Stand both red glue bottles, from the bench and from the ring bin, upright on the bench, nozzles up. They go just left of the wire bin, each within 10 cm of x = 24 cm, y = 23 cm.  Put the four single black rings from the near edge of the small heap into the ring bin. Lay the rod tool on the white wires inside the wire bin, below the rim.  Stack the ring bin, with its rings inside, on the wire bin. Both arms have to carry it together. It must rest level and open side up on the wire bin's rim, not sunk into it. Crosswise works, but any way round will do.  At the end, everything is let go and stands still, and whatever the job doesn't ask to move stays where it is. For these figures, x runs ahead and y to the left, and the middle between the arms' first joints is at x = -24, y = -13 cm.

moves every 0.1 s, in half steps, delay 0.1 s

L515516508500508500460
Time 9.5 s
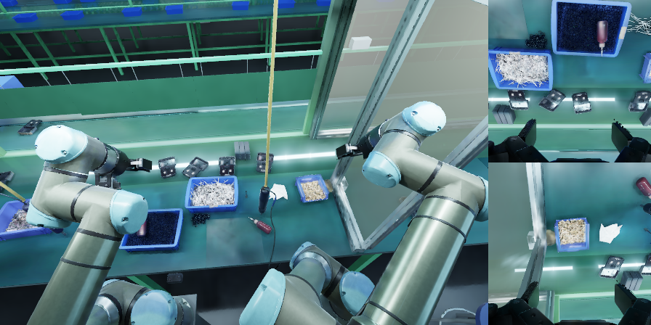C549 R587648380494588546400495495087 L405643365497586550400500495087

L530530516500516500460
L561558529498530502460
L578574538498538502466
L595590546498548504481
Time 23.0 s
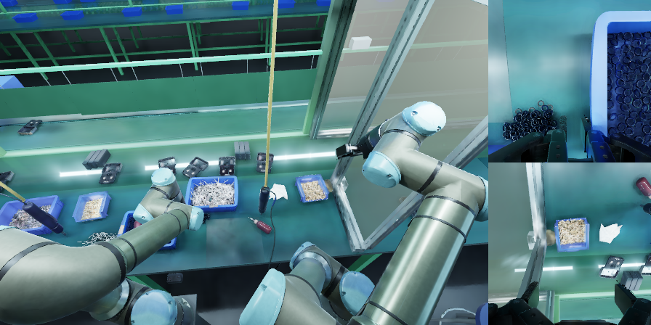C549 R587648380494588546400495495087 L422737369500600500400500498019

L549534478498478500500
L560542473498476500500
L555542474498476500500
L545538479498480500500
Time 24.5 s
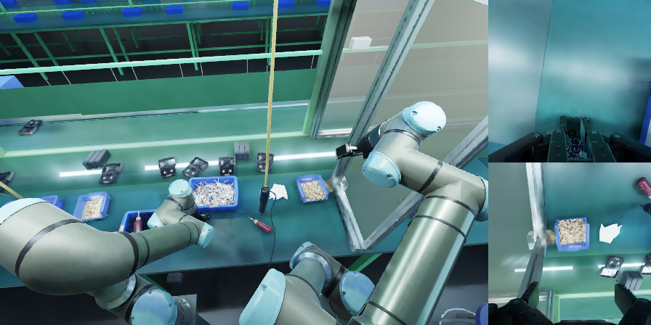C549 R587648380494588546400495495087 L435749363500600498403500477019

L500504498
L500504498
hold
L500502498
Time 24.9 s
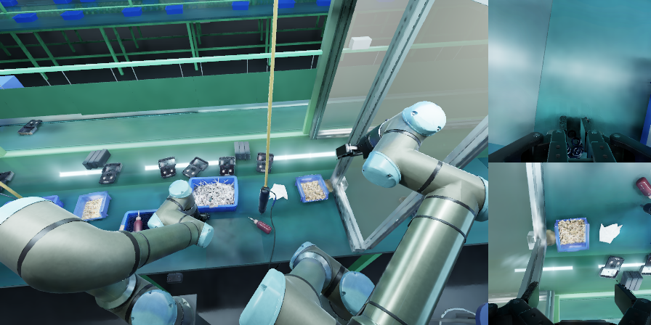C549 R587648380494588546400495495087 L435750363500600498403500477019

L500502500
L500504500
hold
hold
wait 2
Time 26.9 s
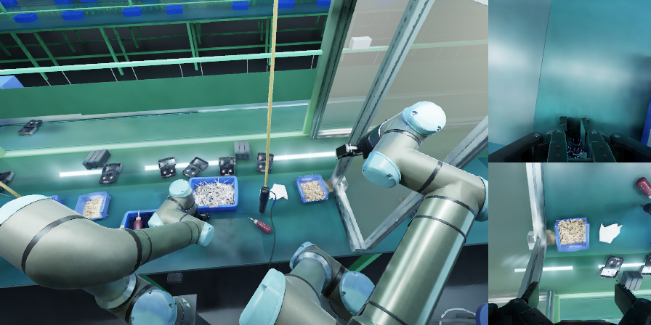C549 R587648380494588546400495495087 L435750363500600498403499478019

L500500504502500498481
L500500502502500498482
L500500500500500500490
L500500500500500500490
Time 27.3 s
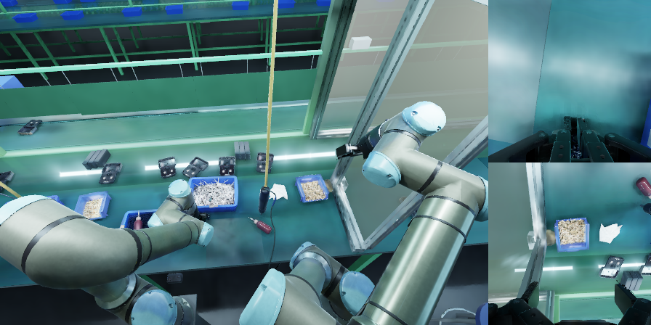C549 R587648380494588546400495495087 L435750364501600499403500477010

L500500500500500500490
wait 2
L503484492500504500490
L504468484500508500490
L495440473500516500490
L486424466500520500490
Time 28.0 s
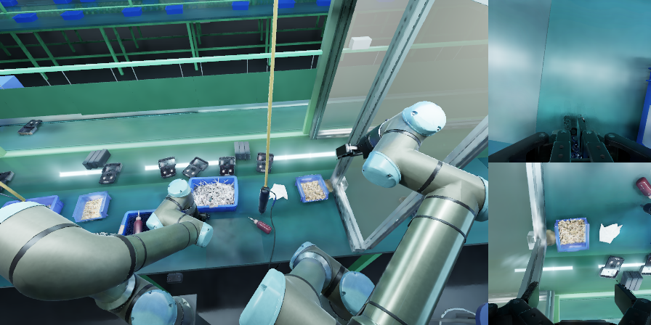C549 R587648380494588546400495495087 L435746362501600499402500481010

L458408461502524500490
L438406460502526500490
L412430465502528500490
L401454470502528500490
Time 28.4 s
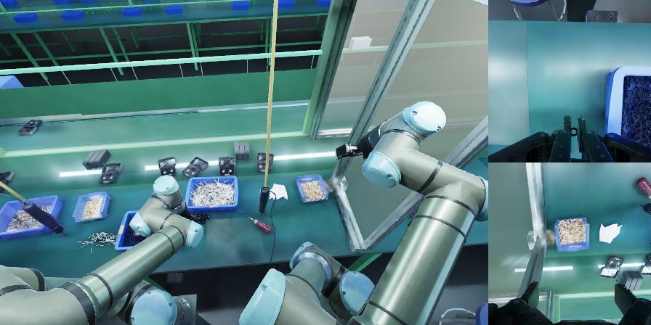C549 R587648380494588546400495495087 L427731355500600499400500496010

L392488473502528500490
L390506475500528500490
L414530482500530500490
L437542486500528500490
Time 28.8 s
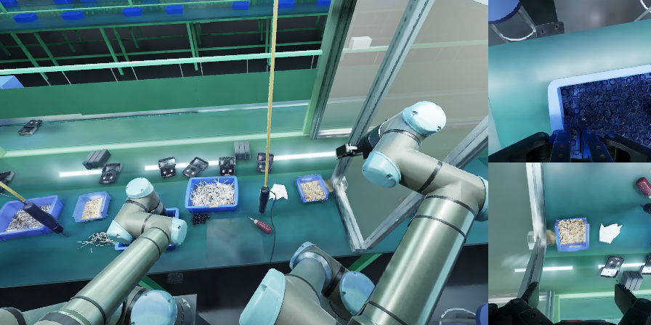C549 R587648380494588546400495495087 L408728350500600500401500514010

L473548493500526500490
L486546496500522500490
L498528500500514500490
L498512500
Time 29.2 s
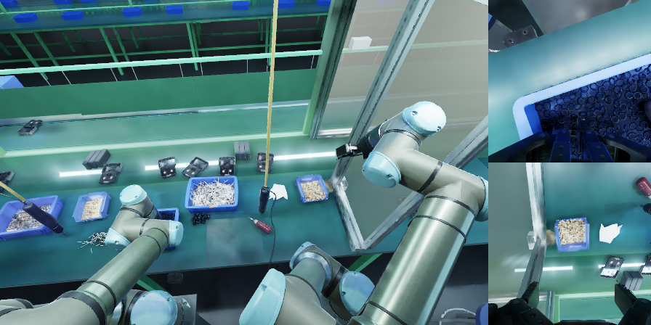C549 R587648380494588546400495495087 L402736349500600500405500530010

hold
hold
L500502500500500500514
L500502500500500500509
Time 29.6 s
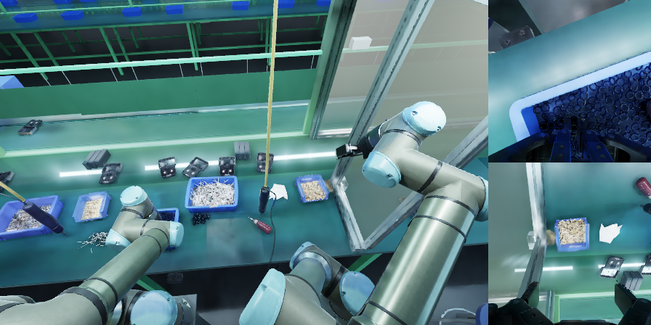C549 R587648380494588546400495495087 L402737349500600500405500531010

L502482500500510500509
L502460500500520500500
L520446515500530500500
L539448525500532502500
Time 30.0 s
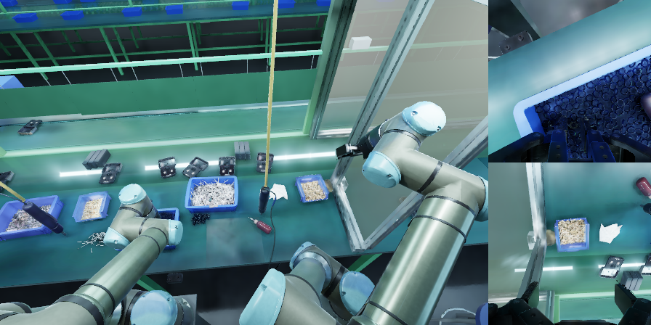C549 R587648380494588546400495495087 L402733349500600500408500538019

L575466545498536502500
L596478558500536502500
L607496565498534500500
L601500563500530500500
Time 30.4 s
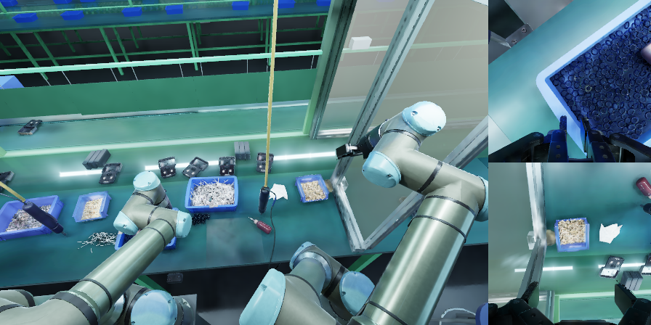C549 R587648380494588546400495495087 L416727357499600499418500558019

L579502548500520500500
L558500535500514500500
L526500515
L511500507
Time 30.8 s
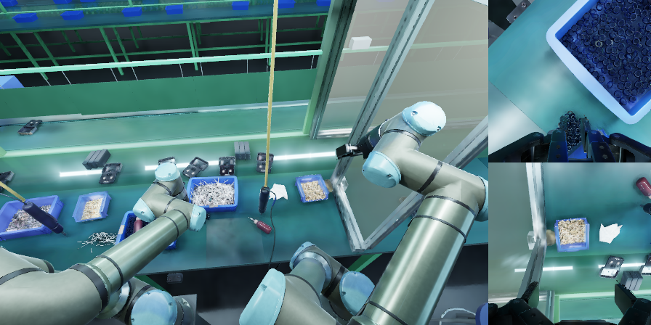C549 R587648380494588546400495495087 L429727366499600499426500567019

hold
hold
L502522500
L502542500
L502576500
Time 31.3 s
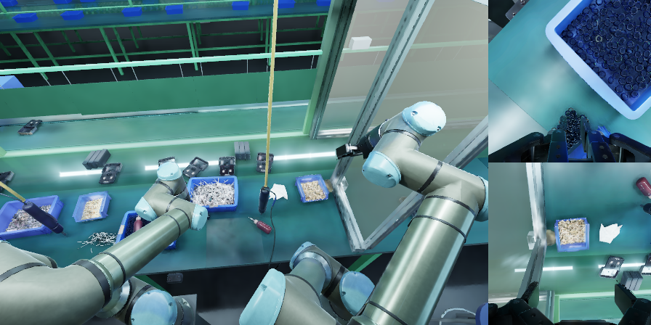C549 R587648380494588546400495495087 L430729366499600499427500568019

L502592502
L502588500
L502568500
L500542498
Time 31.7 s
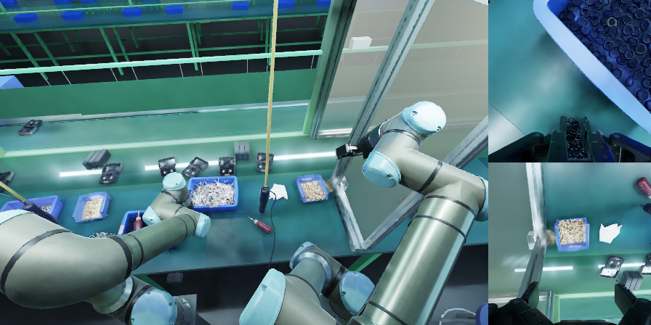C549 R587648380494588546400495495087 L430744367499600499427500568019

L500530498
L500518500
L502518500
L502510500
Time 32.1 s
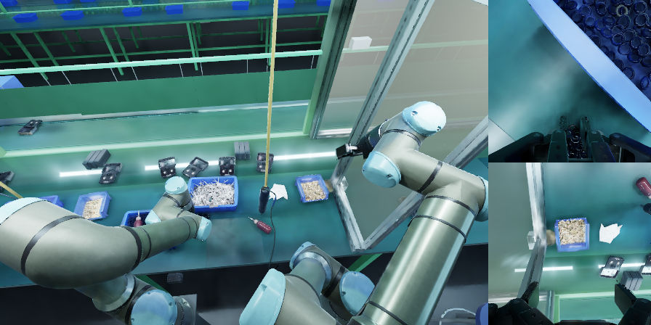C549 R587648380494588546400495495087 L430749367499600499427500568019

L500506498
hold
hold
L502500500500500502481
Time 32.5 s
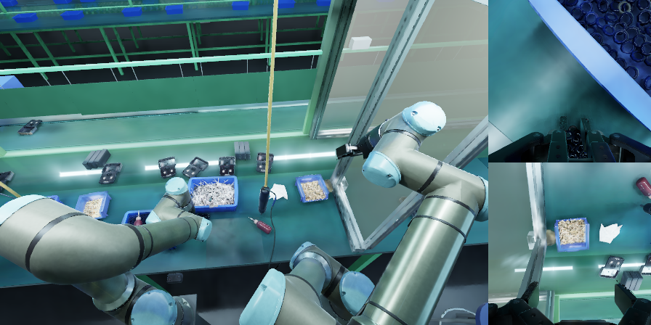C549 R587648380494588546400495495087 L430750367499600499427500568019

L502500500500500502481
L502500500500500500483
L500500502500500500490
L500500502500500500490
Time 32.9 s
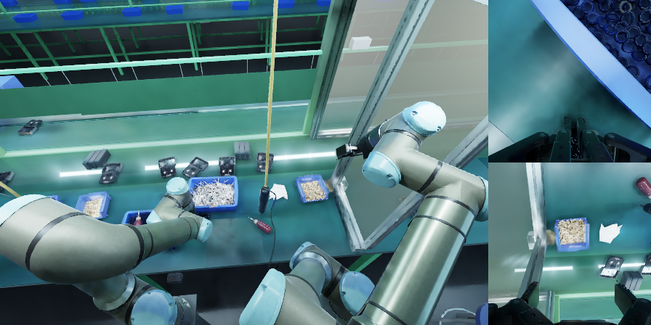C549 R587648380494588546400495495087 L430750367499600499427500568010

L500500500500500500490
hold
hold
hold
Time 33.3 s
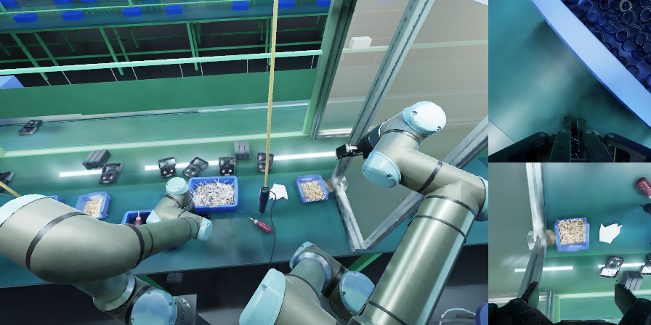C549 R587648380494588546400495495087 L430750367499600499427500568010

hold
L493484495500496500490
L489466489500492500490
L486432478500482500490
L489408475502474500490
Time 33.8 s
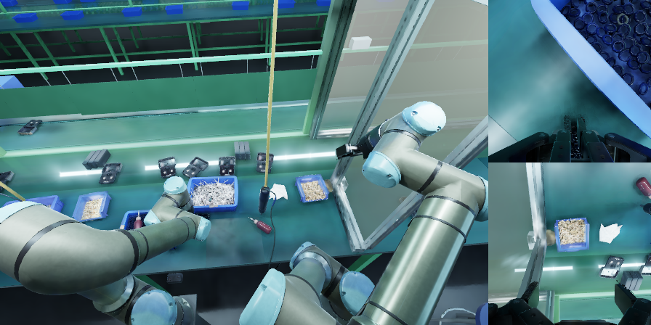C549 R587648380494588546400495495087 L429746365499600499424500565010

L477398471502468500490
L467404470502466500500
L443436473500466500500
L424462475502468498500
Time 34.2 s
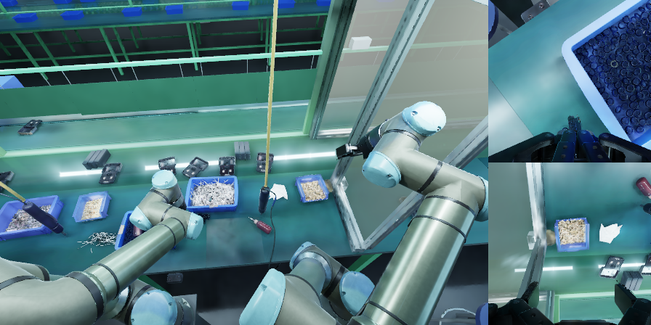C549 R587648380494588546400495495087 L424729360499600499413499549000

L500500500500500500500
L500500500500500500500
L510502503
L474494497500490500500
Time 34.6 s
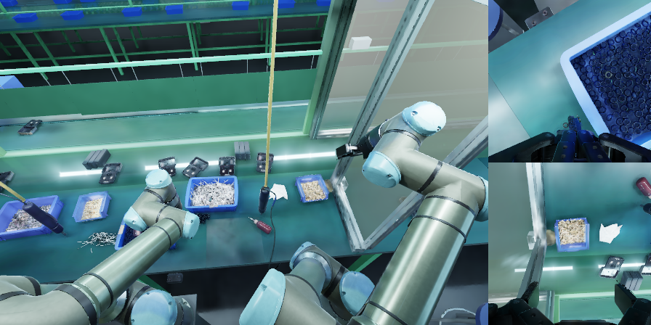C549 R587648380494588546400495495087 L421727358499600499410499544000

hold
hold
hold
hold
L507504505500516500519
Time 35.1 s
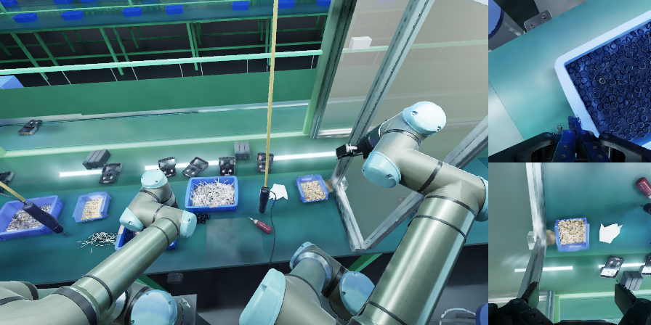C549 R587648380494588546400495495087 L419727358499600499409499542000

L515508512500532500519
L526514521500554500517
L533516528500566500505
L535524528500570500500
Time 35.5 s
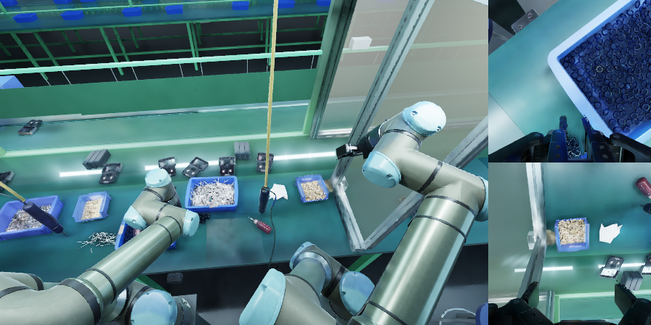C549 R587648380494588546400495495087 L422728360499600499421500562019

L531528526500566500500
L522556519500546500500
L515580512498532500500
L506584503498512500500
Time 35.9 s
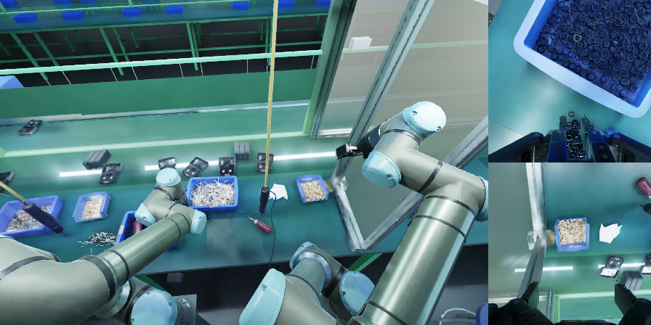C549 R587648380494588546400495495087 L427736365499600500449500586019

L502568500500506500500
L500546498
L500534500
L500518500
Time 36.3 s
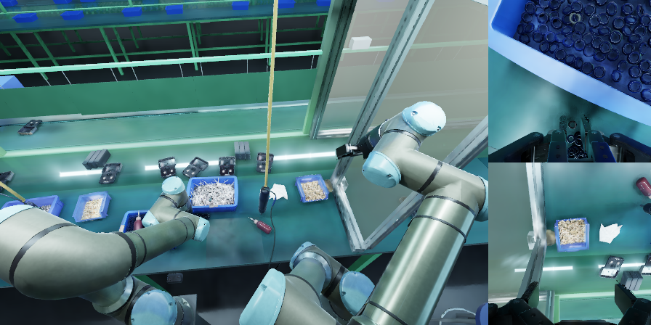C549 R587648380494588546400495495087 L428747365499600500453500588019

L500508500
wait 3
L498502498
L498504496
L498504498
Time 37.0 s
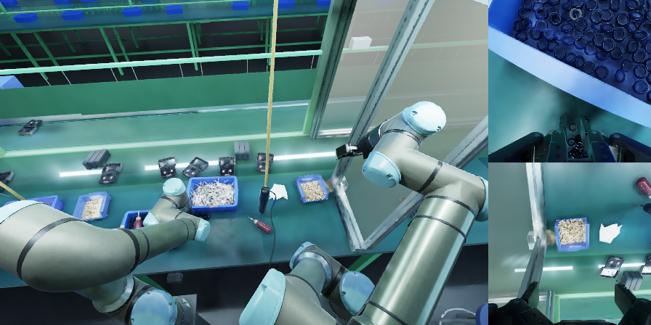C549 R587648380494588546400495495087 L428749365499600500453500588019

L498504498
L500504500
hold
hold
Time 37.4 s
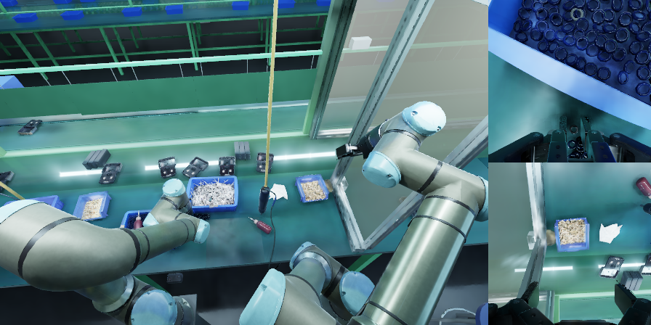C549 R587648380494588546400495495087 L428750365499600500453500588019

hold
L500502500
hold
hold
L500502500
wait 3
L500502500
hold
hold
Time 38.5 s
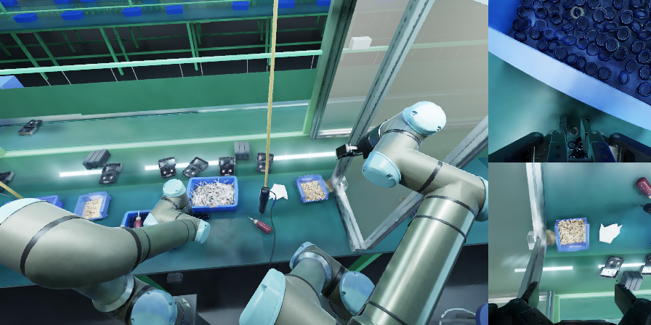C549 R587648380494588546400495495087 L428750365499600500453500588019

L500502500
L500500500
hold
L500498498
hold
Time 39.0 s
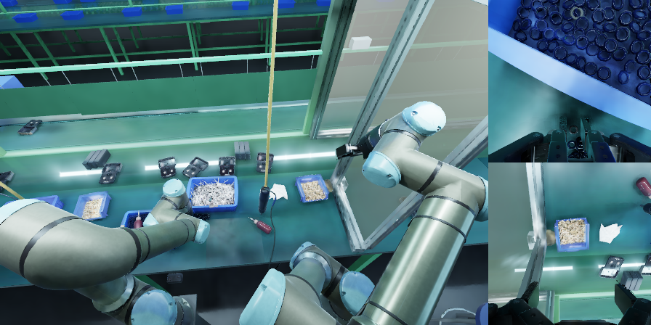C549 R587648380494588546400495495087 L428750365499600500453499588019

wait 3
L500502502
L500504502
L500502502
hold
L500500500
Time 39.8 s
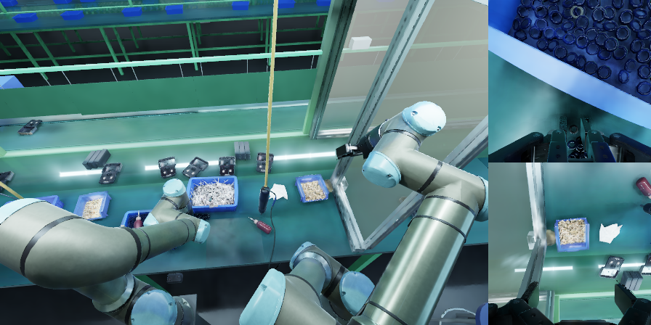C549 R587648380494588546400495495087 L428750365499600500453500588019

L500500500
hold
hold
hold
L500500502
L502500502
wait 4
L502500502500500500481
L502500502498500500481
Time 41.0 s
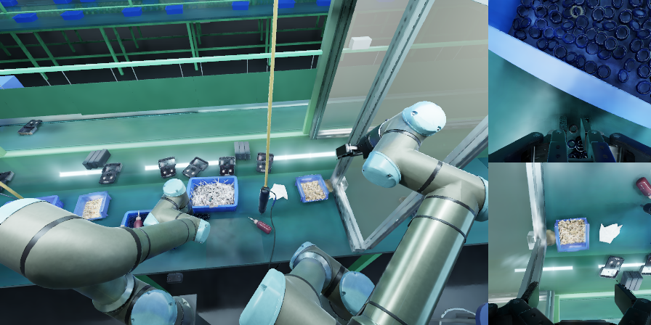C549 R587648380494588546400495495087 L428750365499600500453500588019

L502500502498500500482
L500500500498500500490
L498500500500500500490
L498500500500500500490
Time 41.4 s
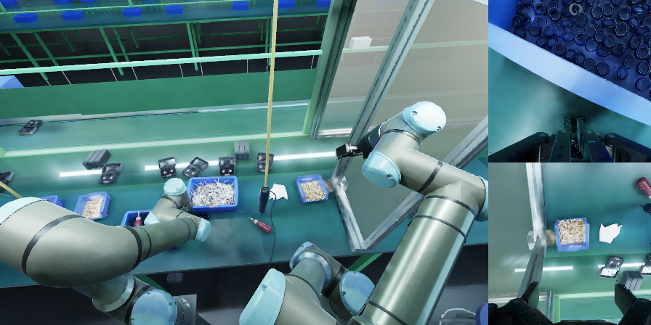C549 R587648380494588546400495495087 L428750365499600499453500588010

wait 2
L495482495500496500490
L487462490500492500490
L492428487502482500490
L500408482502474500490
L494404479502464500490
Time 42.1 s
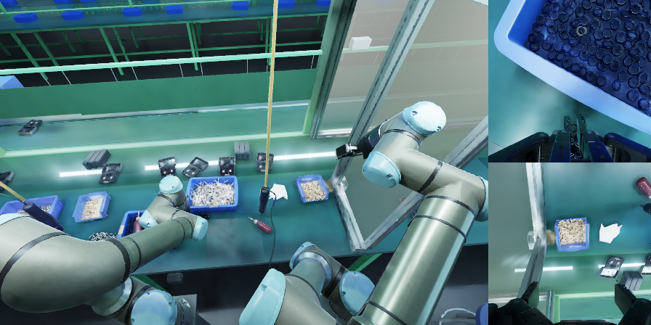C549 R587648380494588546400495495087 L427742363499600499447500585010

L481412476500460500490
L443442475500458500490
L415466474500458498490
L392500473502454498490
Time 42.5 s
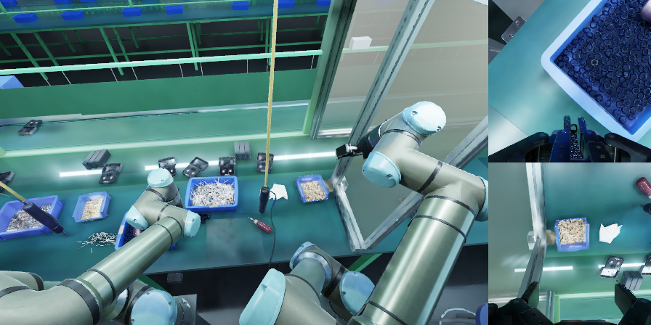C549 R587648380494588546400495495087 L420727359499600499427500569010

L393514471502450500490
L420534480500452500490
L447544488500454500490
L481548494500462498490
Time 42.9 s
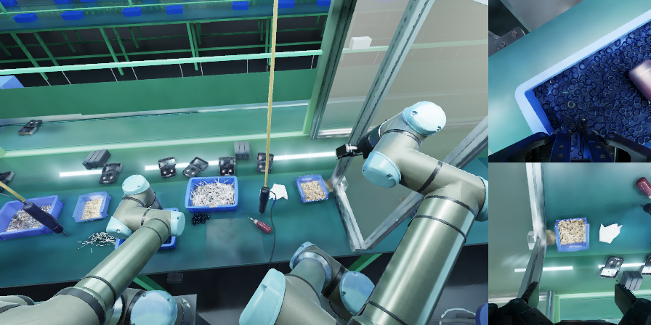C549 R587648380494588546400495495087 L403731355499600500410499544010

L492540497500468500490
L500524500500484500490
L500510500500494500490
hold
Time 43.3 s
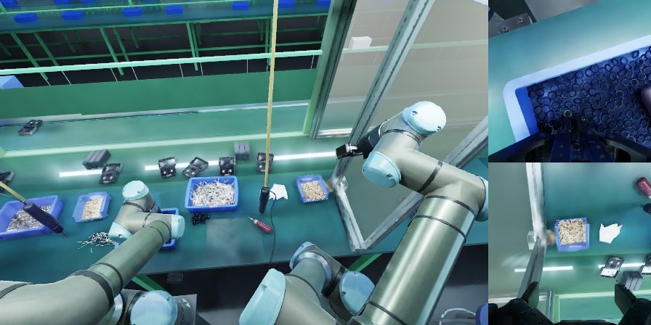C549 R587648380494588546400495495087 L401737354500600500404500528010

hold
hold
L500502500500500500514
L500504500500500500509
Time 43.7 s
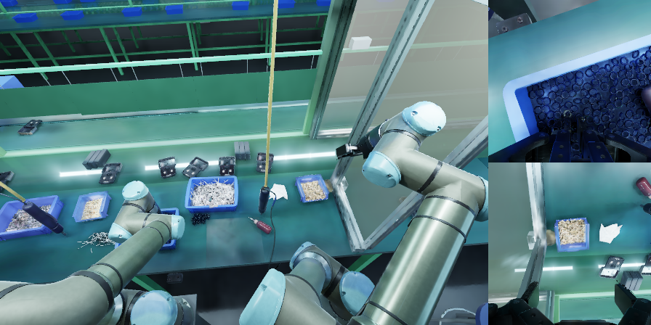C549 R587648380494588546400495495087 L401737354500600500404500528010

L502484500500492500509
L502464500498484500500
L517448506498476500500
L533450510498476500500
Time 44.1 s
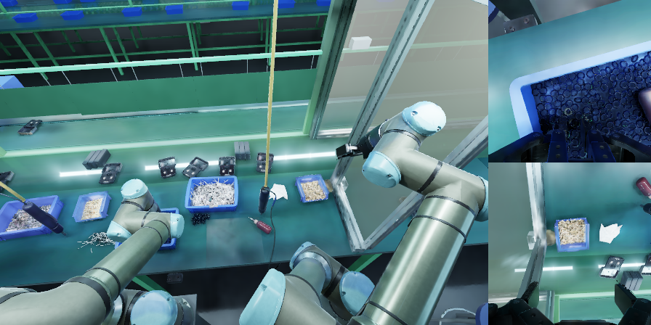C549 R587648380494588546400495495087 L402733354500600499402500521019

L564460520500476500500
L583472528500476500500
L609488535500478500500
L618496538500480500500
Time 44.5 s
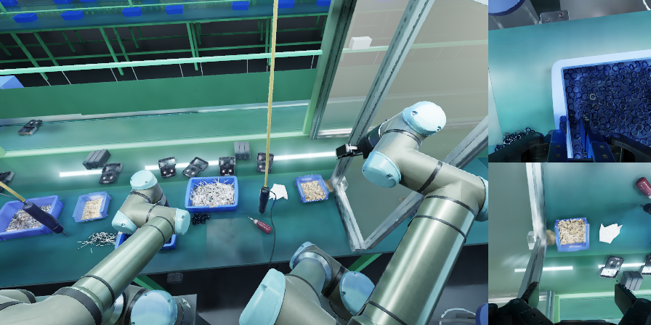C549 R587648380494588546400495495087 L413727358500600499400500506019

L613504536498484500500
L601504534498484500500
L572504525500488500500
L554502517500492500500
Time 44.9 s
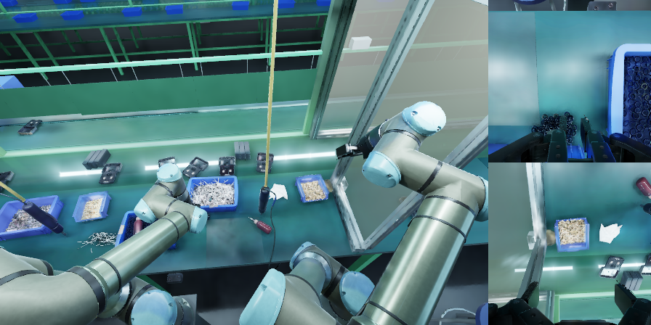C549 R587648380494588546400495495087 L433727364500600498400500495019

L525500507
L512500503
hold
hold
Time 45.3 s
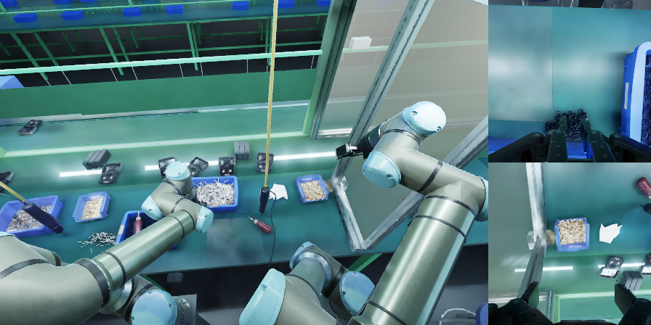C549 R587648380494588546400495495087 L438727366500600498400500493019

L502520502
L502540500
L502574498
L502592498
L502588498
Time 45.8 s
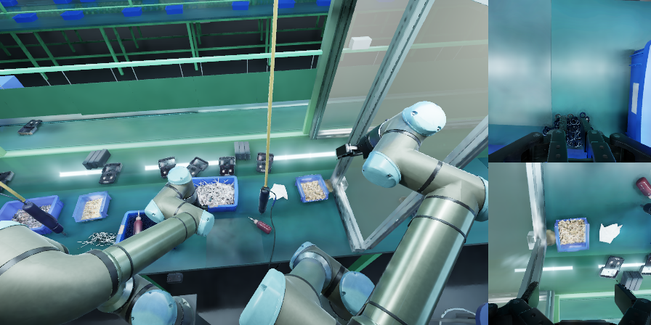C549 R587648380494588546400495495087 L438736366500600498400500493019

L502570498
L502542498
L500528500
L500518500
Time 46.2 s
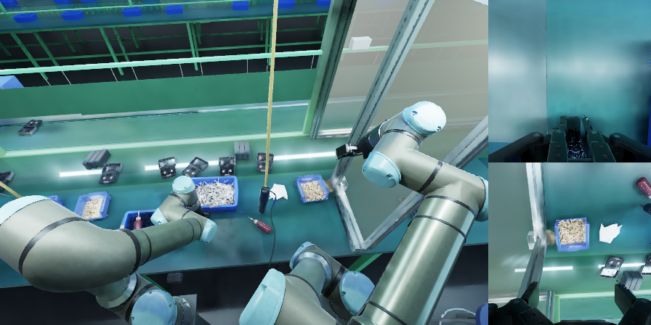C549 R587648380494588546400495495087 L438748366500600498400500493019

L500518500
L500512504
L499504508
L499500506
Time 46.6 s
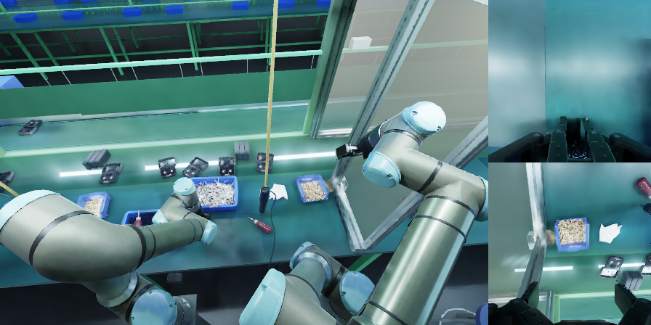C549 R587648380494588546400495495087 L438750366500600498400500493019

hold
hold
hold
L500502502500500500481
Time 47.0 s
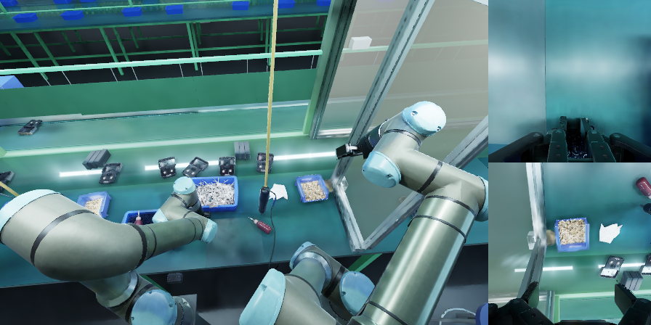C549 R587648380494588546400495495087 L438750367500600498400500493019

L500502502500500500481
L500500502500500500482
L500500502500500500491
L500500502500500500491
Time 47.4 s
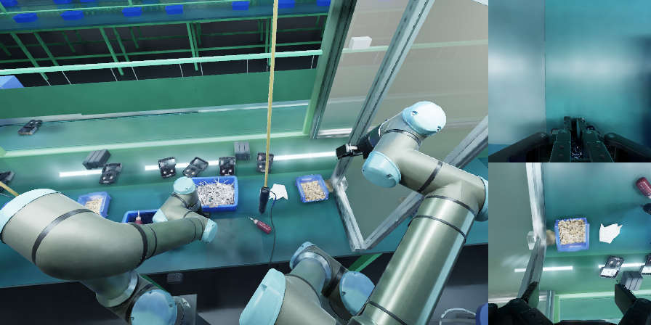C549 R587648380494588546400495495087 L438750367500600498400500493009

L500500502502500500491
hold
hold
hold
hold
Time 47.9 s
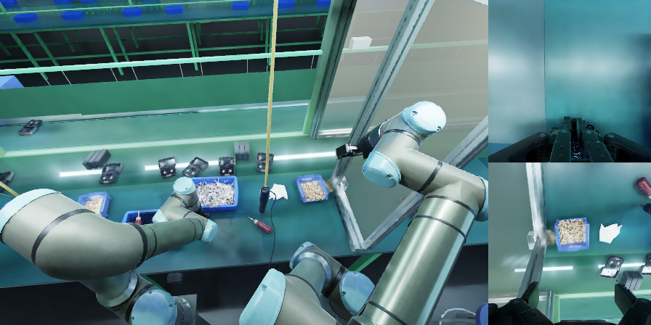C549 R587648380494588546400495495087 L438750367500600499400500493009

L501482490500498500491
L500464482500494500491
L488436468500490500491
L472422462500488500491
L441410455500488500491
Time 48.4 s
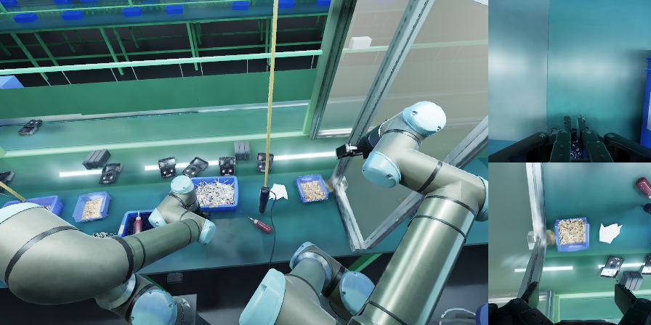C549 R587648380494588546400495495087 L437743363500600498401500489009

L417410452502488500491
L391430455502490500491
L376450459502492500491
L369488464500488500491
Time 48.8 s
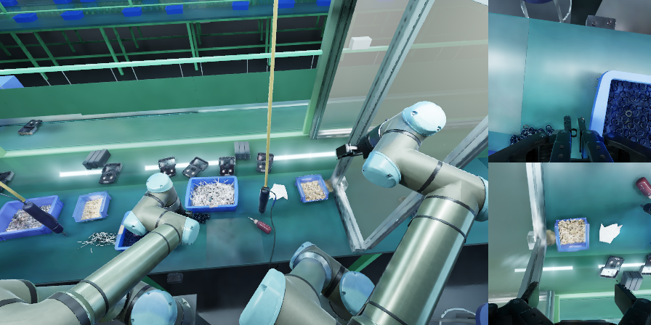C549 R587648380494588546400495495087 L421728355500600499402500482009

L373508469500484500491
L402532476500482500491
L427540483502482500491
L465548492502480500491
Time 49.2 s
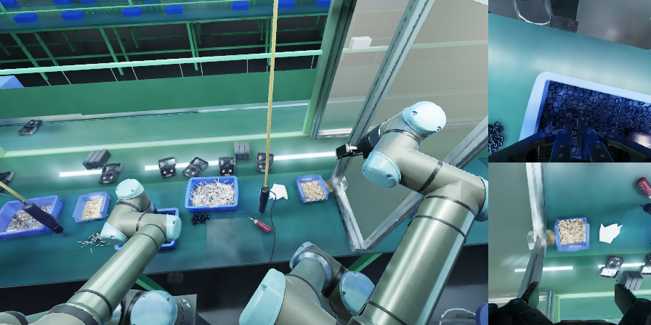C549 R587648380494588546400495495087 L400730350500600499404500472009

L480550496502480500491
L496532498500486500491
L496514498
hold
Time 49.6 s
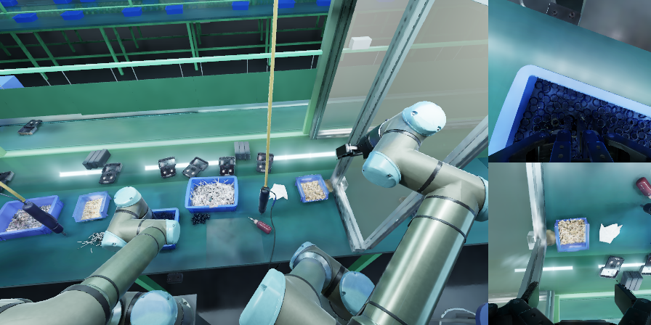C549 R587648380494588546400495495087 L397737349500600500407500462009

hold
hold
L500502500500500502514
L500504500500500502510
